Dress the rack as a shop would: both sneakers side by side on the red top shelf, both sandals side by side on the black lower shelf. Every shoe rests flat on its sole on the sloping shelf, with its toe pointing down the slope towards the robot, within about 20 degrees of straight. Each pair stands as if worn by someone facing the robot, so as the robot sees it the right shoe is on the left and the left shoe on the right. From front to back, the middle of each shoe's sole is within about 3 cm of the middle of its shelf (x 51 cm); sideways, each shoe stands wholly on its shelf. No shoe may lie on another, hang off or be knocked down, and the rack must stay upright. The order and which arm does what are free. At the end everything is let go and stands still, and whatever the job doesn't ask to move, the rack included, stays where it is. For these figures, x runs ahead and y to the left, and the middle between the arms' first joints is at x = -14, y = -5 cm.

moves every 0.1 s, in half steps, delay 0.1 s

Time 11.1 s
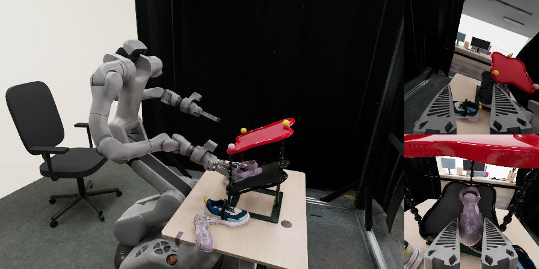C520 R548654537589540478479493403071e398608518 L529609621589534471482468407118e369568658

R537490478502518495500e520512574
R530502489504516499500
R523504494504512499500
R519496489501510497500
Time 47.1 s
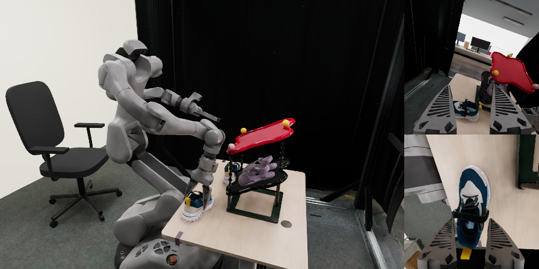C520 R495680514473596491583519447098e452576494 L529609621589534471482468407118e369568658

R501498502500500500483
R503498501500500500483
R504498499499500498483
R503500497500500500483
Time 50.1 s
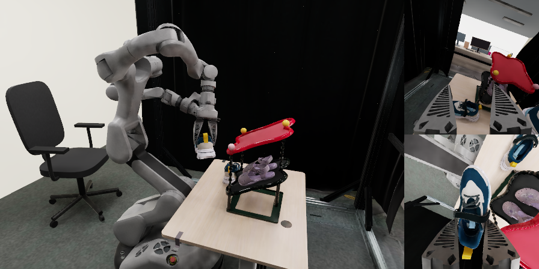C520 R509610538495591458598513516081e474503514 L529609621589534471482468407118e369568658

R571422532492458494490e477424549
R577430532492458494490e474430547
R576442524492462494490
R572454519492466494490
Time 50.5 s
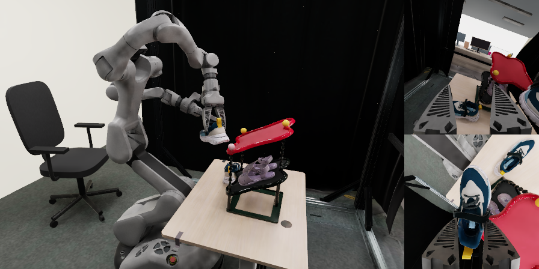C520 R522596545510588454590512542081e471491523 L529609621589534471482468407118e369568658

R557468512493474498490
R561472510495476498490e488474526
R568474507495474498490e487472528
R570470511492472496490
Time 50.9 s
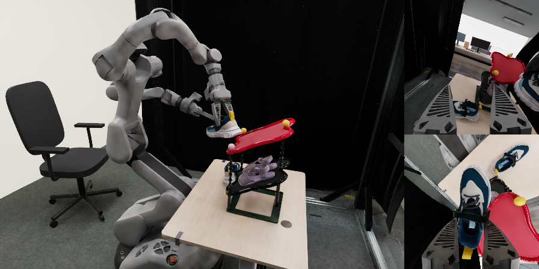C520 R535590547521586453581512558081e469487526 L529609621589534471482468407118e369568658

R571476509492472496490
R573482508492474496490
R574486505493474498490e503504516
R547494507496482499490e500498517
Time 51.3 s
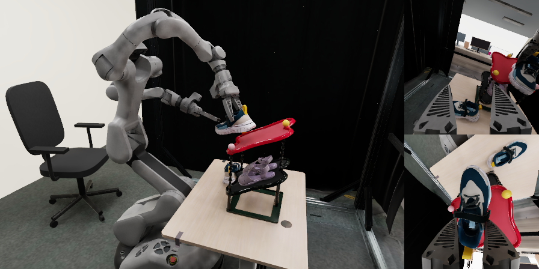C520 R550585548532583454569513571081e469486529 L529609621589534471482468407118e369568658

R549490506495484498490
R563490505495480498490
R575492503493478498490
R547500502496484499490
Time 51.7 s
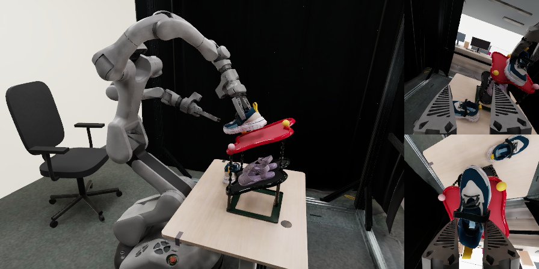C520 R562582549539580455559515579081e470488531 L529609621589534471482468407118e369568658

R544502504496486499490
R549500502496486499490
R547502502496486499490
R537504502497490499490
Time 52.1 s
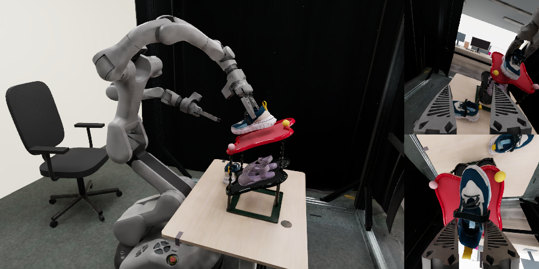C520 R572581549545578457551517584080e472492532 L529609621589534471482468407118e369568658

R530504502497492499490
R518502502498494501490
R513506502498496501490
R515508501497496499490
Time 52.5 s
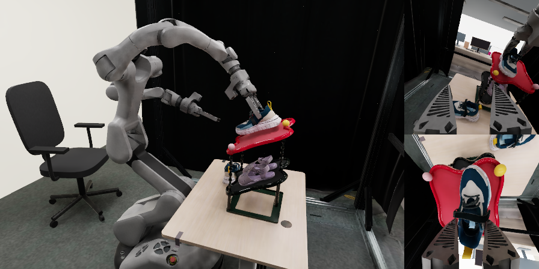C520 R577581549547577458548518586080e473495532 L529609621589534471482468407118e369568658

R515510501
R511508500498496501490e508520493
R511506500e507520491
R510510503501496502490
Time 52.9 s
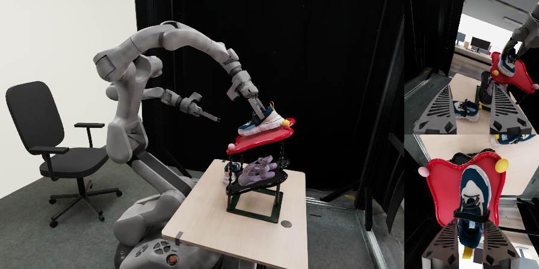C520 R580582549549576457546519587080e475498532 L529609621589534471482468407118e369568658

R511508502
R508506504
R503504503
hold
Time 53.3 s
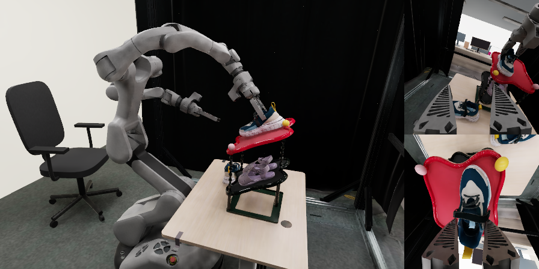C520 R582583549549577458545519587080e475500532 L529609621589534471482468407118e369568658

hold
hold
R500502500500498500514
R500500500500498500514
R499500498500500500511
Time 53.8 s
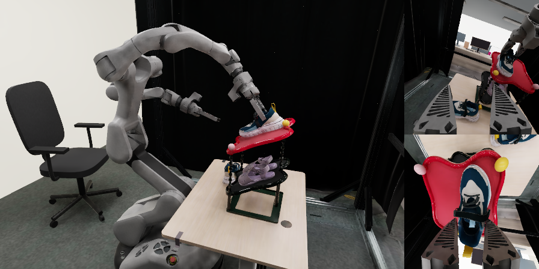C520 R582584550549577459544519588087e476500532 L529609621589534471482468407118e369568658

hold
hold
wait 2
R483486512502502499500
R466472523504504499500
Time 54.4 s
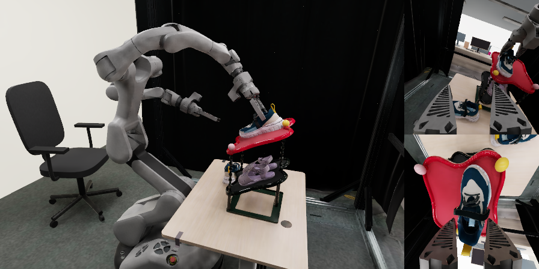C520 R581583550549577459544519588092e475499532 L529609621589534471482468407118e369568658

R450478539513510500500
R443490544517516500500
R453498536515514501500
R458510536517516500500
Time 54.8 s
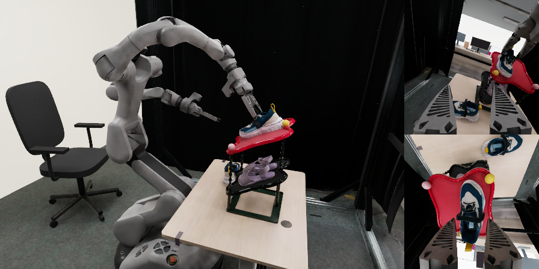C520 R572581556546580461551512585092e473493532 L529609621589534471482468407118e369568658

R454524544522520501500
R459524540518518502500
R465530538518518504506
R464544547523522505506
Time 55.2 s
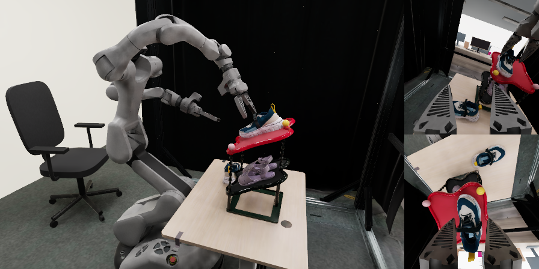C520 R564584563541585466561502579093e472493532 L529609621589534471482468407118e369568658

R471540538518518504500
R475544538518518504505
R474552547523522505505
R478544540518518504500
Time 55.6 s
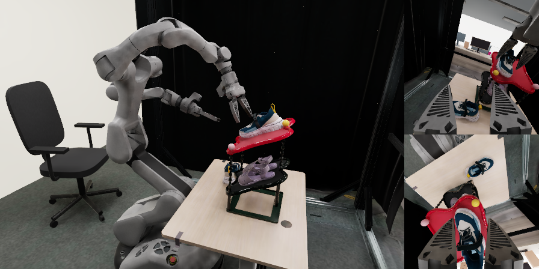C520 R559592570534590473572493569099e474497532 L529609621589534471482468407118e369568658

R484546538519518506505
R484554546524522506500
R486548539518518504500
R487552536517518505500
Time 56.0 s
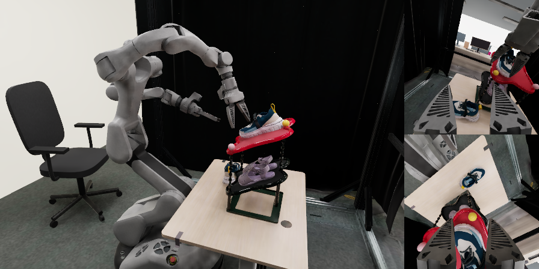C520 R556601577529594481581487558103e477503533 L529609621589534471482468407118e369568658

R489560542520522508500
R490554538517520507500
R491556539517518507508
R491562541520522508508
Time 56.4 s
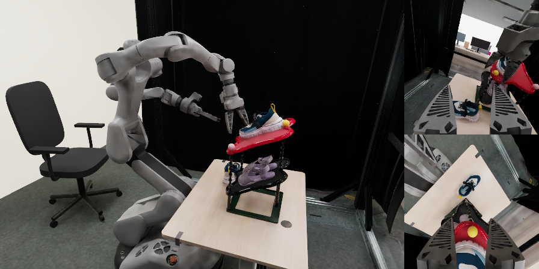C520 R555611583523597488588484545105e479512535 L529609621589534471482468407118e369568658

R494558536517520507505
R493562534517520507500
R494568536519522506500e505578507
R492566532517522507500e502576506
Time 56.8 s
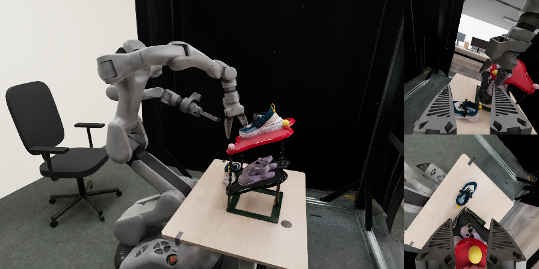C520 R554622590519598497594483530110e480523537 L529609621589534471482468407118e369568658

R491572522515524505500
R491574522517526505500
R487570524515522505500
R486572515515524505500
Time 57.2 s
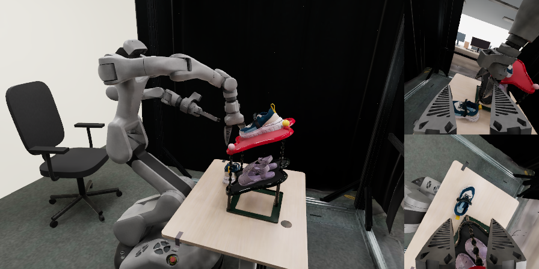C520 R554635594517599504598483512110e480536538 L529609621589534471482468407118e369568658

R482574515514526504500e488576496
R481570507512526504500e487574494
R472572499510524505500
R475560496510522503500
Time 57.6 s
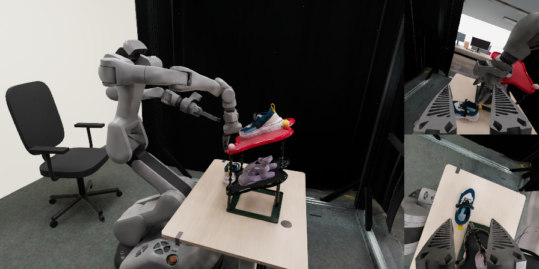C520 R552648595517598509598483494110e478548538 L529609621589534471482468407118e369568658

R473550497508518504500
R478540497505514502500
R483528500505510502500
R485522499505508502500
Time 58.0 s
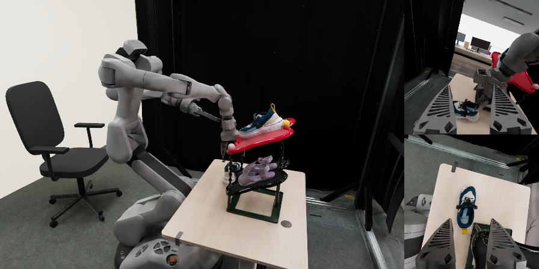C520 R549656594518598511597484482110e476555535 L529609621589534471482468407118e369568658

R487520498505508502500
R485518501503508501500
R487514500503506501500
R486512503
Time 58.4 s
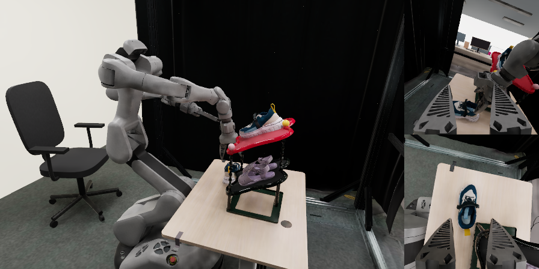C520 R548660593518598512596485477110e475558534 L529609621589534471482468407118e369568658

R490512501503504501500
R490512501503506501500
R490512501503506501500
R491508503
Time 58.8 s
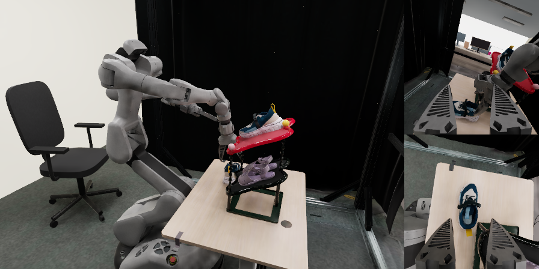C520 R547662593519597513595485475110e475560533 L529609621589534471482468407118e369568658

R493502505
R495500504
R495500504
R496500506
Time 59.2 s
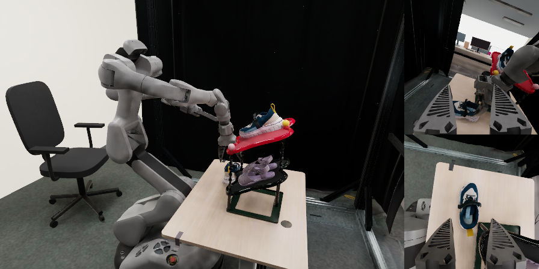C520 R546662593519597513595485474110e474561532 L529609621589534471482468407118e369568658

R497500503
hold
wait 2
R503522503501504502500
R506542506501506502500
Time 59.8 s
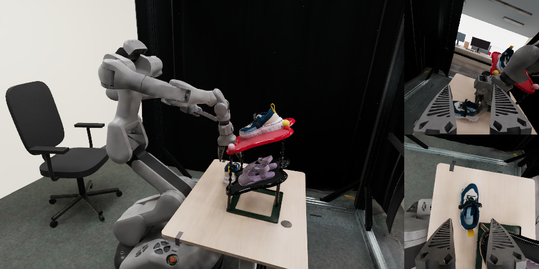C520 R546663593518597513595486473110e474561533 L529609621589534471482468407118e369568658

R508558510
R505564509500502500500
R505556509
R505548507
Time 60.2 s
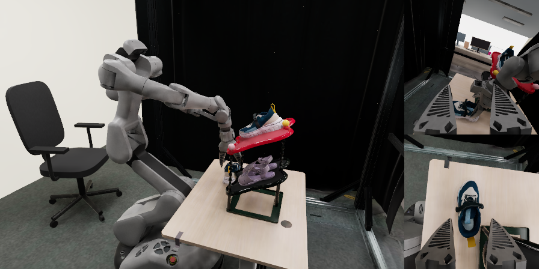C520 R548673594518597513594487469110e471566540 L529609621589534471482468407118e369568658

R505538507
R504530505
R501518504499498498491
R501508502499498498491
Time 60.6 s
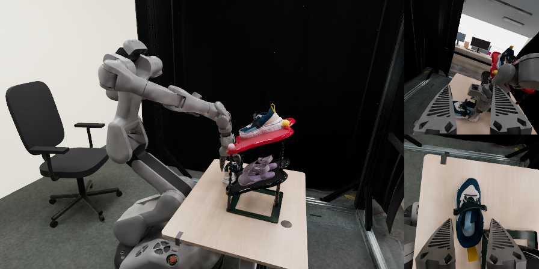C520 R548680595518597513594487469108e468569546 L529609621589534471482468407118e369568658

R500502500500498500483
R501500497498498501483
R503500497497498499483
R506500498499498498483
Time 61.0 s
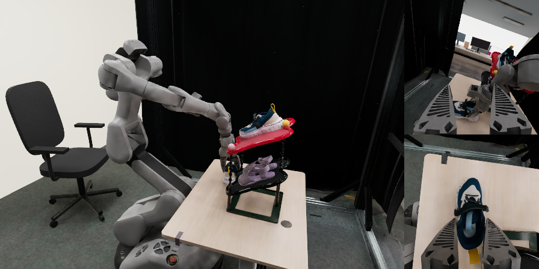C520 R548680596518598513594487469084e468570547 L529609621589534471482468407118e369568658

R503500497499500498483
R503500497500500500491
R502500495500500500491
R503486497500500500491
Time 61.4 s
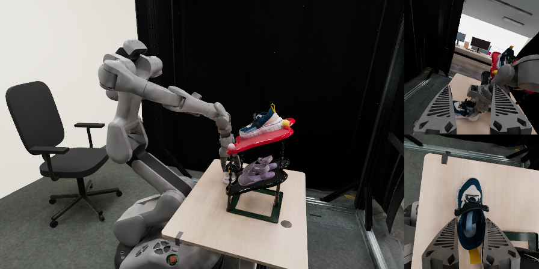C520 R548681596518597513594486470082e468570546 L529609621589534471482468407118e369568658

R503474497
R503456497
R502444499e513484476
R503462497e506494487
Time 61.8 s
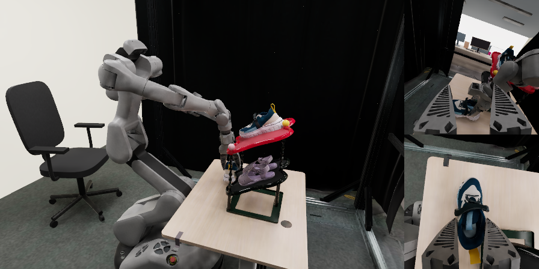C520 R548675596518597513595486471082e470568543 L529609621589534471482468407118e369568658

R499490496
R496502499
hold
hold
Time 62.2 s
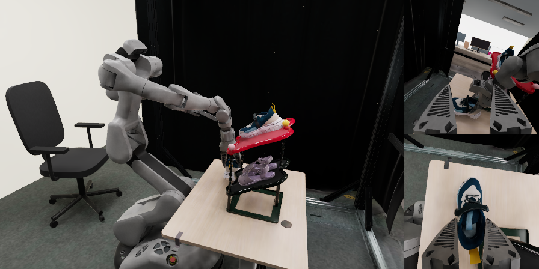C520 R548672595518597513594486470082e471567540 L529609621589534471482468407118e369568658

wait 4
R480494480501490502490
R459488457502478506490
R469492456499484504490
R474482456499484504490
R458474460502478506490
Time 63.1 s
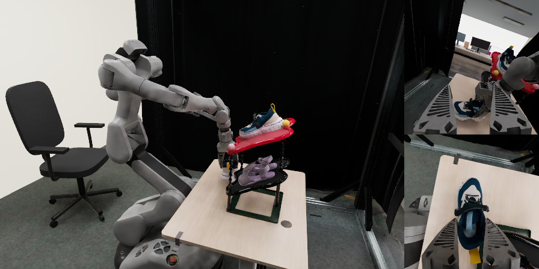C520 R542670589514598516597489480082e472565528 L529609621589534471482468407118e369568658

R454468448502476506490
R471478461499484504490
R464456460498478505490
R445430452498468505490
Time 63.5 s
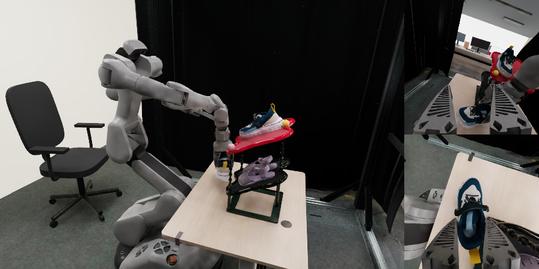C520 R534665582507598518600494495082e473559514 L529609621589534471482468407118e369568658

R451404445495464504490
R460394448495466504490e497420437
R473384459494468500490e497418455
R475382466494468500490
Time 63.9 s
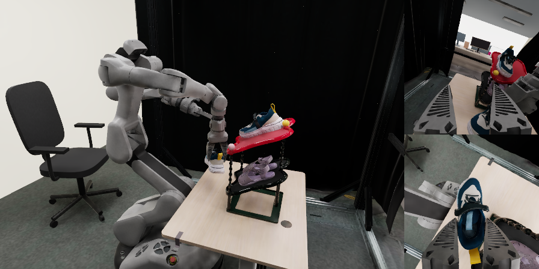C520 R523647573499599515598499518082e473544502 L529609621589534471482468407118e369568658

R487378471493468498490
R495378468492468496490
R505378466492468494490
R514376467493466492490
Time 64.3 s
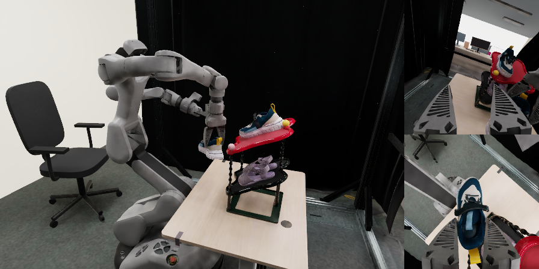C520 R520624567496599510592500540082e471527496 L529609621589534471482468407118e369568658

R525380463492466490490e480400490
R534384458492464488490e478404493
R549392447491464486490
R560402441493462486490
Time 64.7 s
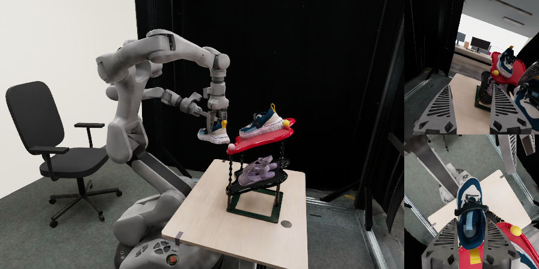C520 R525602560500600504579498561082e468511494 L529609621589534471482468407118e369568658

R559428445495470487490
R556448455496476489490e487464498
R550462455495478491490e489466504
R535470473497484492490
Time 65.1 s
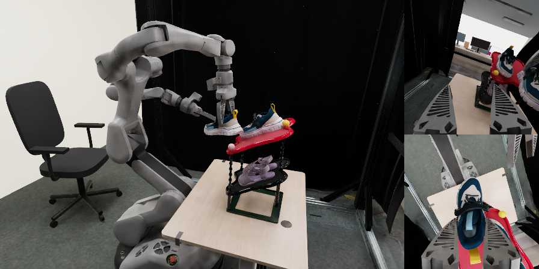C520 R536589549508600501565494576082e465505493 L529609621589534471482468407118e369568658

R539478471497484492490
R549482459497482491490
R555482453497480491490e498486505
R537488472500486494490e495474510
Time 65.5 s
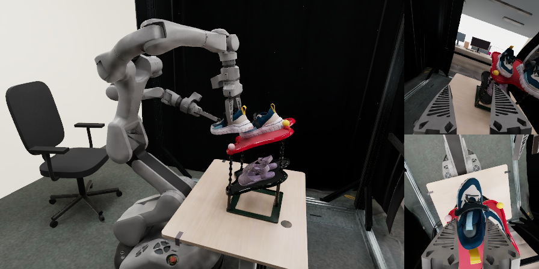C520 R545585542514599500554493584082e465504493 L529609621589534471482468407118e369568658

R541482473497488492490
R552484467499484490490
R559492456497482491490
R537498472499488496490e507498514
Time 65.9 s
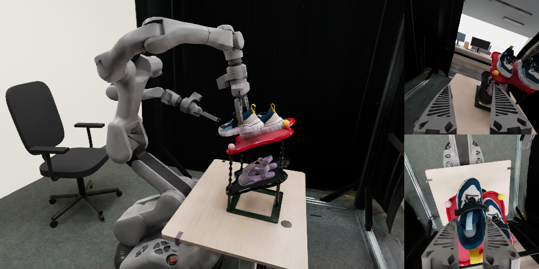C520 R555582535520598499545491589082e466502495 L529609621589534471482468407118e369568658

R537502478501490496490e509494518
R542494474499488492490
R541496473497490492490
R531504479499492496490
